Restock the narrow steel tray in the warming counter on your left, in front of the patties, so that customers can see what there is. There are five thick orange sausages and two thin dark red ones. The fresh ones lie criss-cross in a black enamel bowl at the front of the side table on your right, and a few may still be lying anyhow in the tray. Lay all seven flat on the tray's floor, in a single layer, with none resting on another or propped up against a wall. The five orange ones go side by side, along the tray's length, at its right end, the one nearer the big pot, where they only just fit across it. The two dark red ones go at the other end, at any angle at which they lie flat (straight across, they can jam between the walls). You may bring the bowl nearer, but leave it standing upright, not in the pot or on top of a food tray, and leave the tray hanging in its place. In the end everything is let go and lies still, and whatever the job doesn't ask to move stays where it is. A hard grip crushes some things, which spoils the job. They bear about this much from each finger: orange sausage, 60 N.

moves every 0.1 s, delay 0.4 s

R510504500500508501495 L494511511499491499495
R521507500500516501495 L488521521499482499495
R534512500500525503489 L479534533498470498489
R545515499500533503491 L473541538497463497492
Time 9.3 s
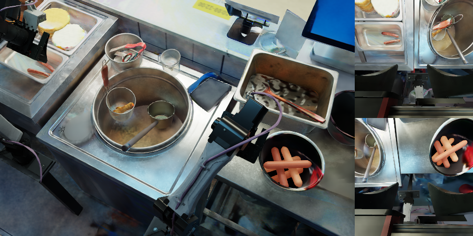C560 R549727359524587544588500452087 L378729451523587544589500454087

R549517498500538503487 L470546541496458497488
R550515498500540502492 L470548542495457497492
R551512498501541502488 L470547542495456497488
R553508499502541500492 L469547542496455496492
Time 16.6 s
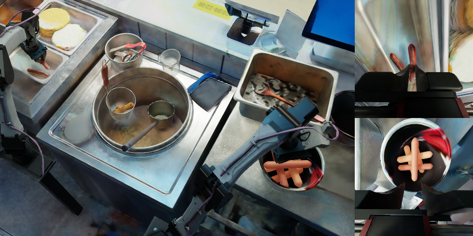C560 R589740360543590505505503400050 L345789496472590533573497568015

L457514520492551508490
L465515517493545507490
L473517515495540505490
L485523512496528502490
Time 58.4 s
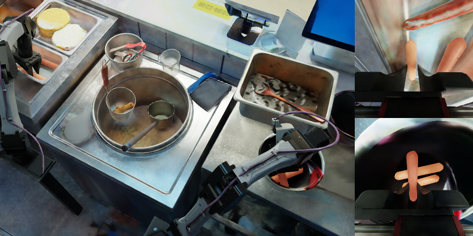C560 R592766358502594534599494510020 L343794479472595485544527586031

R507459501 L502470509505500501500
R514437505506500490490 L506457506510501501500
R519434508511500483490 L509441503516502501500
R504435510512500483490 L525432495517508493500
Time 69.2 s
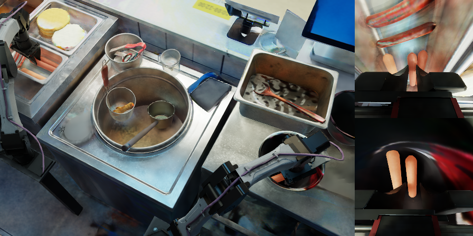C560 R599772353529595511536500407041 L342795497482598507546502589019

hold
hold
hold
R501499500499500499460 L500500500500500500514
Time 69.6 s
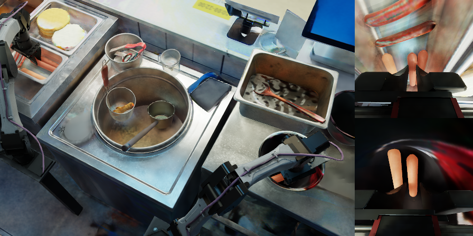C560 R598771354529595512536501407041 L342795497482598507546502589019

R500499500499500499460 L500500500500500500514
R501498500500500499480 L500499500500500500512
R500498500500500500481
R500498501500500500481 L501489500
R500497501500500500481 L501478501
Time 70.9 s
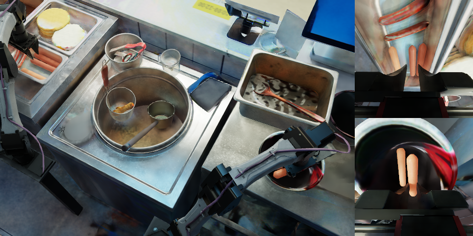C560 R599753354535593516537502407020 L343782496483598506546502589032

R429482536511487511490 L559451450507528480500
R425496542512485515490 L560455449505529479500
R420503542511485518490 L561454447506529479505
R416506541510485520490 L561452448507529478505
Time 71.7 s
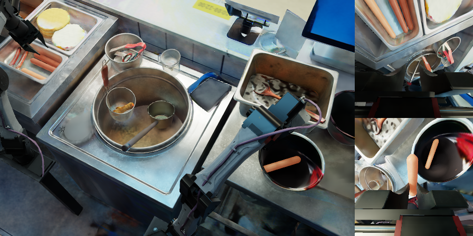C560 R562729372524587544556524421020 L377744470526593524574464557042

R415503539510486521490 L573472451506527476500
R414503537509486522490 L573475452506527477500
R414503535507486522490 L573480452504526477505
R413503534506486522490 L573483452502525478505
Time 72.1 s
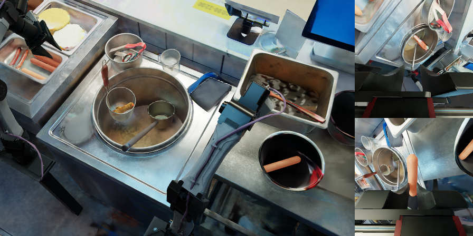C560 R538729383505584554563539433020 L396735458549585520578447535043

R413503533506486522490 L571485452501524479505
R413503531505485522490 L570486452500524480500
R413504529504485522490 L562490455499521482500
R413506529502485522490 L556496460498519485500
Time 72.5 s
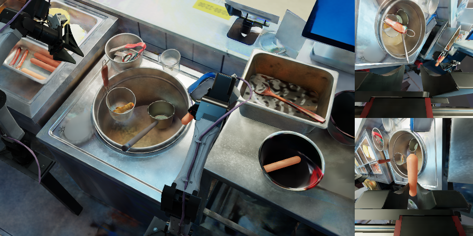C560 R512730396480576562565557450020 L422730447570570511570429505048

R414512530499484522490 L545510468495512493500
R415518531497484521490 L539519475493507498500
R429522525495486517490 L531524481493502501500
R443521518494489514490 L527524486495500502500
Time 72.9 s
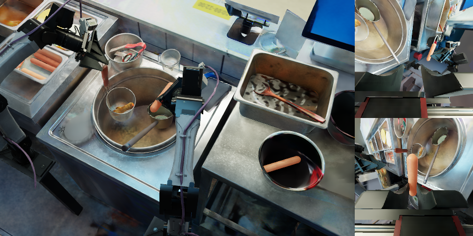C560 R485726406457560567561574472020 L447726435585553497552416483050

R466518510494493509490 L515518492496499503500
R481516505493496506490 L506513497497498503500
R489516503494497503490 L500509501498498502500
R491516504495497502490 L499508500
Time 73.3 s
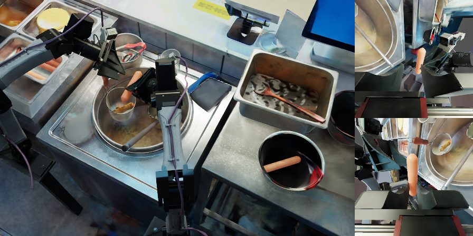C560 R462727416438548562551585485020 L460730428586549489547414482050

R491516504495497502490 L498508500
R491516504495497502490 L498508500
R492513503496498501490 L498504499
R494507501
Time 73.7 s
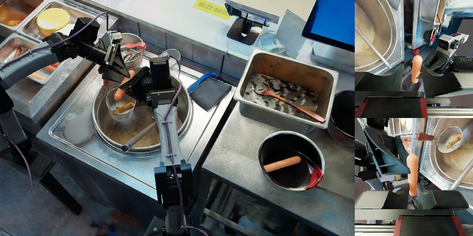C560 R459728416436547560548586484020 L461732427586550489548414485050

R497502500
L499498499
L499497499
L499497499
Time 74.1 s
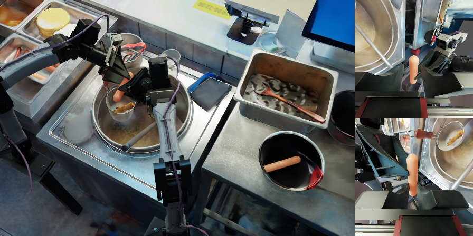C560 R457732417434549557547586481020 L461734427585552489550415486050

L499497499
L499497499
L499497499
L500497499
L500497499
L499497499
L499497499
L500498500
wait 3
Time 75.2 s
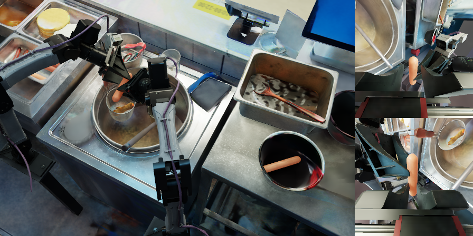C560 R457731417433548557547586482020 L461734427585551489550414486050

L500500500500500500460
R501500500 L500500500500500500460
L500500501500500500468
L499500501500500500481
R502500499500500500522 L499500501500500500482
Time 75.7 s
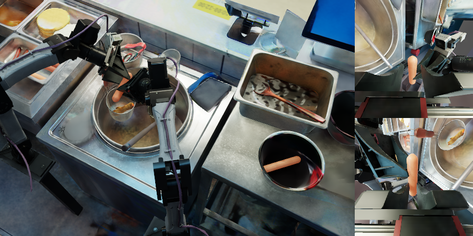C560 R457731417433548557547586482020 L461734427585551489550414486033

R502500499500500500522 L499500501500500500482
R515492489500500500519 L481495510
R529485479 L464490518
R550483469497505496500 L443487527499493505490
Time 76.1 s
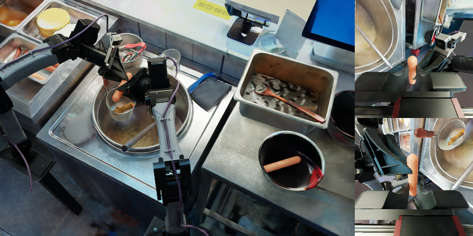C560 R457731417433548557547586482022 L461734427585551489550414486019

R568476465498510492500 L432482531499487508490
R576476465499512489500 L428479532500483510490
R577480470500512486500 L428480535502481512490
R579484474500513484500 L426488537502480515490
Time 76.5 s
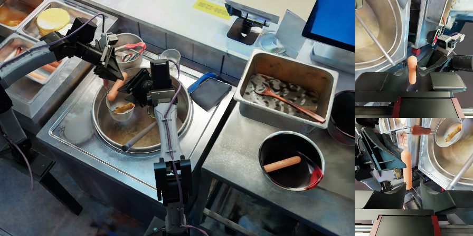C560 R463734413435554554548584474041 L451736431581557490557418493019

R580485475501513483500 L426494539501479517490
R581485473500513482500 L426501540501478518490
R581484471499513481500 L426508543500478520490
R581486472499513480500 L427521545497478522490
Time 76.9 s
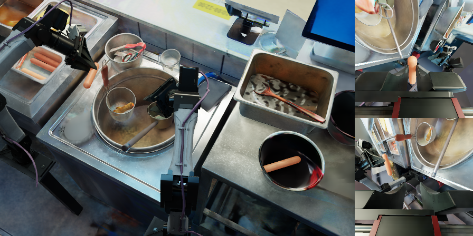C560 R488732402449567554550574456041 L425732440571570501569429513019

R581492473497513480500 L427530547495477523490
R582498472493513480505 L428538546494477523490
R583502472491513481505 L429541544493476523490
R584502472491513481500 L431546542492476524490
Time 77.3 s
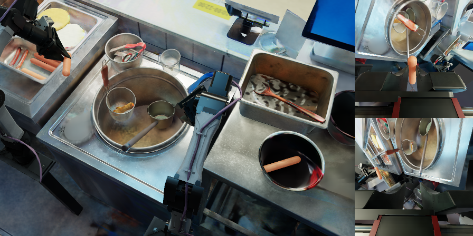C560 R513730393468576556551564442041 L400732451555582515575444534019

R584502470491513481500 L433549543492475524490
R583503468491514480500 L435552543492474524490
R582505466490514481500 L434553542492473523490
R580509464488515482500 L434553540492472523490
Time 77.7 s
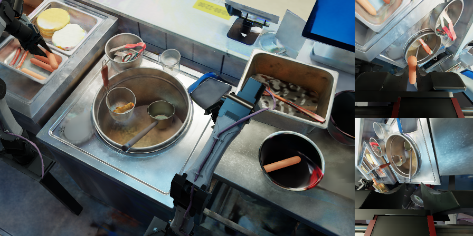C560 R539730385490585552550550429046 L378744464530593519575464556019

R580512463487515483500 L433552540492472524490
R578517463485516485500 L443542534494476521490
R578518464484516486500 L452534528495480518490
R564515468487514487500 L468519517498486513490
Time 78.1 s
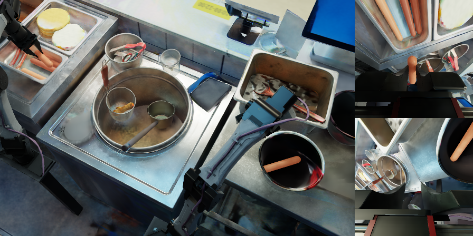C560 R565732377512588545545536418046 L360761477506599515564485575019

R551512472489511489500 L479509510499491509490
R530503479493507492500 L486503505500494506490
R517501485495504495500 L489503505500496504490
R511497490497502495500 L490504504499496503490
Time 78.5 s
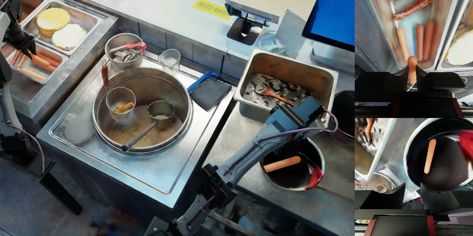C560 R588740368528591530534519408046 L347773486487599508550500586019

R509496491498502496500 L491504504499496503490
R507497491498502497500 L492504502499497502490
R506497491498502498500 L495504500
R505497493 L497502499
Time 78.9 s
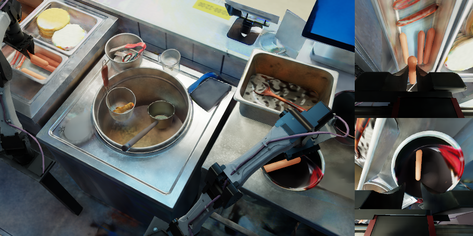C560 R594742365534591524531514406046 L345773487484598508548500588019

R503497495
R501497498
hold
hold
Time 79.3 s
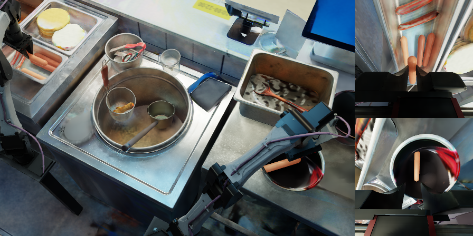C560 R595742364536591522530512405046 L343774487482598508546502589019

hold
hold
hold
hold
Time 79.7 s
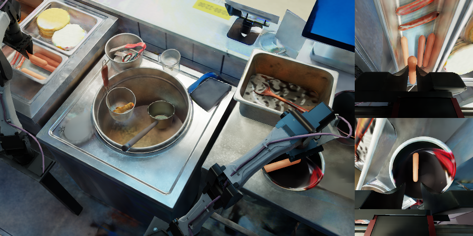C560 R596740363537590522530511405046 L343774487482598507546502589019

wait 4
R500516500499500502500 L501515500
R500531500499500503500 L501529500
R497545498497500506500 L501538496
R493542496497500505500 L501535492
R493529497500499502500 L501528494
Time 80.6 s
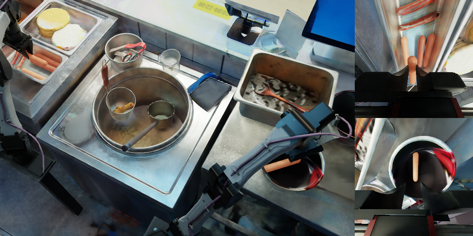C560 R596742363537590522530511405046 L343774488482598508546501589019

R493522497501499501500 L501523494
R493515498 L501520495
R493513500 L501521495
R493511501503499498500 L498513491
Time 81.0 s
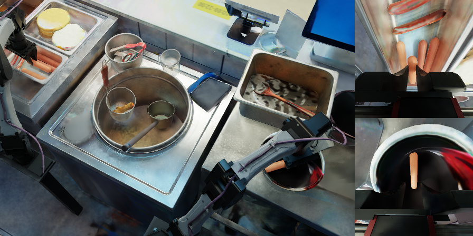C560 R597762364528594516529508405046 L343788488482598507546502589019

R493510501503499498500 L496507486
R493501501503499498500 L497501488
R490499500 L497499490
R490498500 L498499491
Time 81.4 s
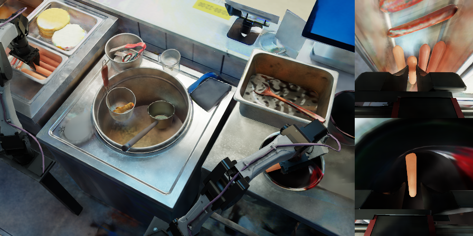C560 R597771363527595516529508404046 L343795487482598507546502589019

R491498500 L499499492
R491498500 L499499492
R491498500 L498499492
R493497501 L499499493
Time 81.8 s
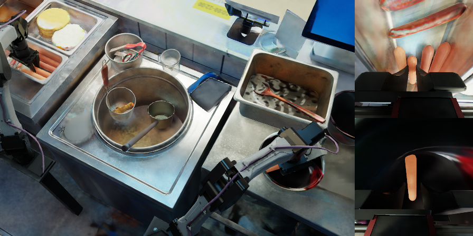C560 R597772363529594517529508405046 L343796487483598507545501589019

R494497501 L499499496
R496497502 L500499498
R498497502
R499497502
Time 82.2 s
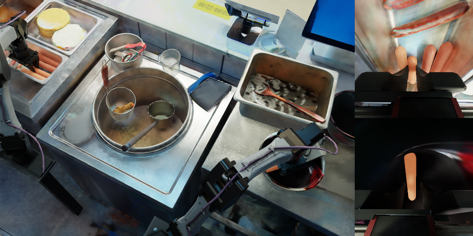C560 R596772363529594517529508405046 L342796485483598507545502589019

R500497502
R501497502
R501497501
R501497501
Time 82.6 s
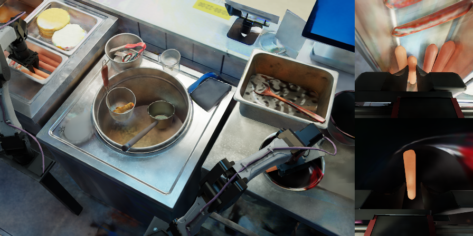C560 R595772362528594517529508405046 L342796484482598507546502589019

R501497501
R501498500
hold
hold
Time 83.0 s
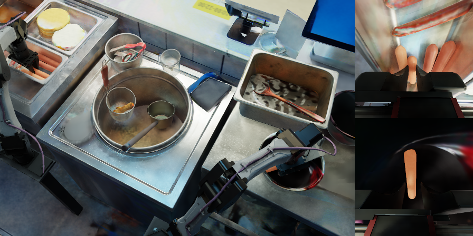C560 R595772363529594518529509405046 L342796484482598507546502589019

hold
R501499501500500499460 L500499501500500500515
R501498501500500499460 L500499501500500500515
R501498500500500499474 L500498501500500501512
R501498500500500500480 L497498498
R501498500500500500481 L497488498
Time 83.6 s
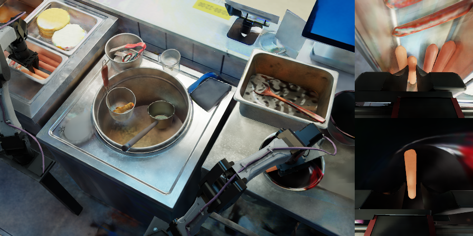C560 R595772363529594518529509405027 L342796484482598507546502589020

R501497500500500499481 L498478499
R501477498 L498468500
R502457495 L498463502
R506434497504500493490 L502448503503502501500
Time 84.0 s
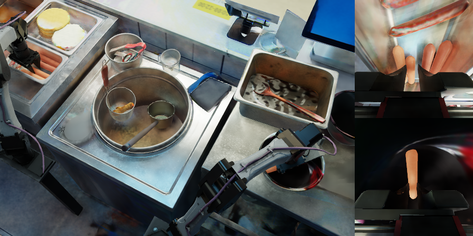C560 R595772363529594518529509405020 L343794485483598508545501589032

R509426499507500487490 L509433509508503498500
R504424498509500485490 L526430501511510491505
R500419496510500483490 L541433493514516485505
R475437506511494492490 L558440484513522479500
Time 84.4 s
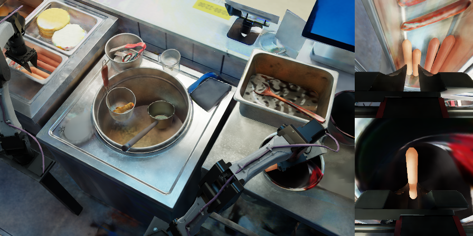C560 R595758362531593519529510405020 L342785481481598500546508589032

R451459517511489501490 L568445480512525475500
R432485527509485510490 L573450476510527473500
R422498539510482514490 L573453473509527473500
R416508539509481518490 L575454471509528472505
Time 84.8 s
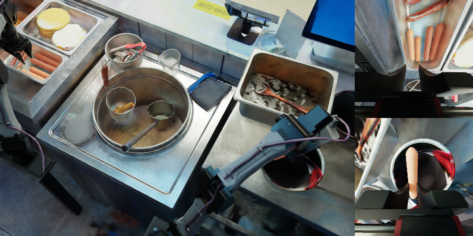C560 R594733362545584529532515406020 L348764477488599510555498584037

R416511537508482519490 L576454471509528472505
R417510537509483519490 L579456469509528471505
R417508537509484519490 L581457469509528471500
R417506537509484519490 L583460467509528470500
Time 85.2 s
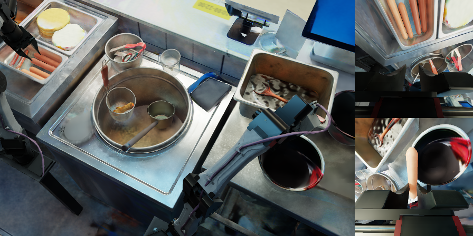C560 R571727370532584544546527415020 L367748467512598517572479566039

R416506536508484519490 L584464465508528470500
R415507535508484519490 L585471464506527471500
R415508533507484519490 L585476462504527472500
R415508531506484520490 L584481460502527472506
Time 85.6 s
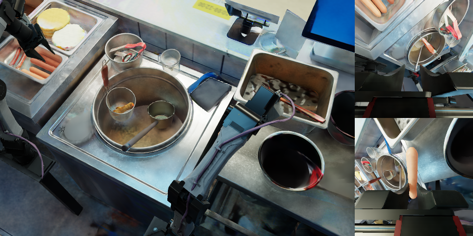C560 R544728382509582556556542429020 L389737457538591519580458542043

R415507530504484520490 L583483458500526473506
R415508529503484520490 L581484456498526474505
R415508529503484520490 L579484454497526475500
R415512528502484519490 L571488456496524479500
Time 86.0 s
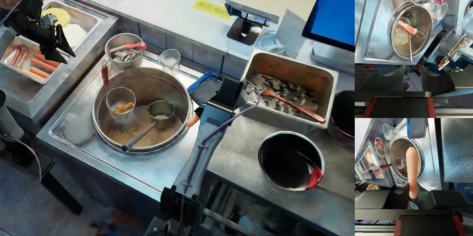C560 R518729394486575565561558446020 L414731448562577515576436511046

R415516528500484519490 L563494459495521482500
R416522529497483518490 L554506468493514489500
R418526529496483517490 L547518473490509495500
R433527524495486514490 L540523479490505499500
